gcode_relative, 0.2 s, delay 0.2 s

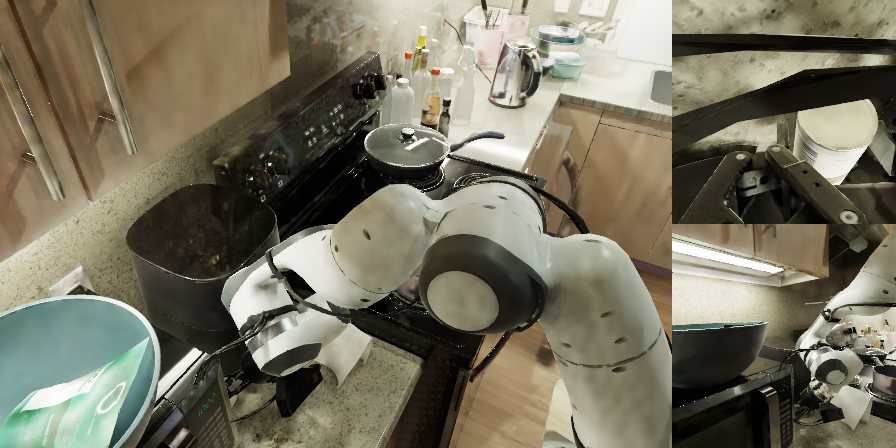R 633 172 31, 50 45 -74, -21 89 40, 63. Camera 110 444 923, 49 -59 -64, -77 -64 0

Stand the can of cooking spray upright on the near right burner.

G91 G1 X0.0 Y0.0 Z0.0 A0.0 B0.0 C0.0 S62.3
